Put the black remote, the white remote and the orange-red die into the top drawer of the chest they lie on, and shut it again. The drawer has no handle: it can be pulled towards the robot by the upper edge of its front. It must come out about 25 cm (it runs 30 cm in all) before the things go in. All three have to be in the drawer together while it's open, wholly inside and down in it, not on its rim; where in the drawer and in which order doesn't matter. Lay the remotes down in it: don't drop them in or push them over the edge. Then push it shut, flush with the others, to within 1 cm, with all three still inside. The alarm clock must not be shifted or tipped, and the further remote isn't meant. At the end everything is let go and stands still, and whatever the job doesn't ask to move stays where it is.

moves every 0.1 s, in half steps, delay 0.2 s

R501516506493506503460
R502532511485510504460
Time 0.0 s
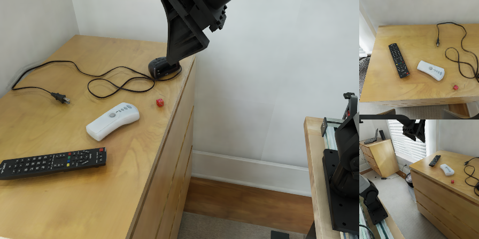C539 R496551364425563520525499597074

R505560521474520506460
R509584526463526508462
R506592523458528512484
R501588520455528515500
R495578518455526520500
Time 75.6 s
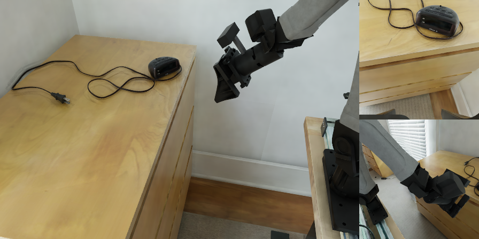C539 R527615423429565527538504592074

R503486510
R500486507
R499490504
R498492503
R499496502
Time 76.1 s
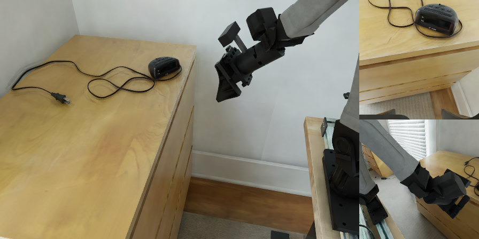C539 R528614424429565526537503593074

hold
hold
hold
hold
hold
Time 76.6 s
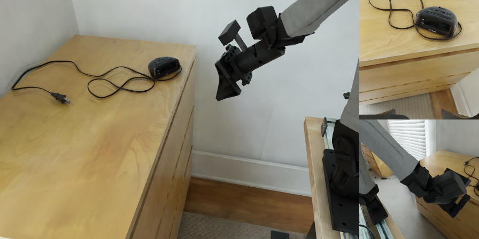C539 R528613424429565527537503593074

hold
hold
hold
hold
hold
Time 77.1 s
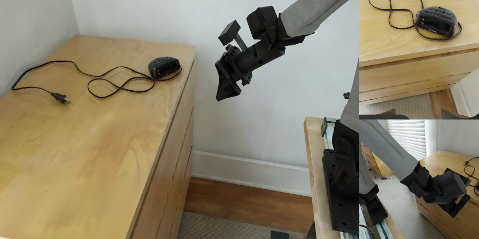C539 R528613424429565527537503593074

hold
hold
hold
hold
hold
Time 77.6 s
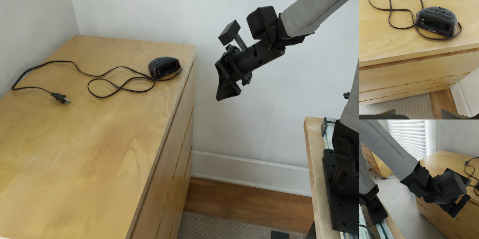C539 R528613424429565527537503593074

done
